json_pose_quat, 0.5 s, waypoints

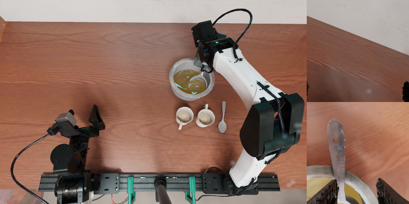R 459 -200 139, 42 -35 -84, -36 -91 19, 42. L 242 270 171, 99 3 -15, 9 -94 34, 95. Camera 65 35 785, 32 -1 -95, 0 -100 1
{"right": {"position": [0.459, -0.200, 0.139], "rotation": [0.143, 0.947, -0.156, 0.243], "gripper": 0.042}, "left": {"position": [0.242, 0.270, 0.171], "rotation": [0.103, 0.745, 0.146, 0.643], "gripper": 0.095}}

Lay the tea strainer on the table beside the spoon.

{"right": {"position": [0.481, -0.184, 0.150], "rotation": [0.151, 0.935, -0.161, 0.277]}, "left": {"rotation": [0.102, 0.744, 0.145, 0.644]}}
